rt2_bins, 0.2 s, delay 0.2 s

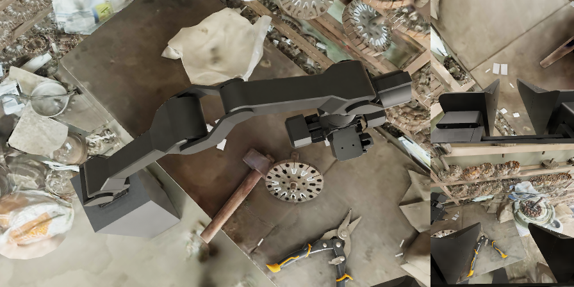R 351 -237 276, 75 -3 -66, -2 -100 2, 86. L 485 81 66, 20 -5 -98, -93 30 -20, 31. Camera 148 3 749, 15 25 -96, 86 -51 0

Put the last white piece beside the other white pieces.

0 128 128 128 128 128 128 0 104 142 129 132 135 111 165
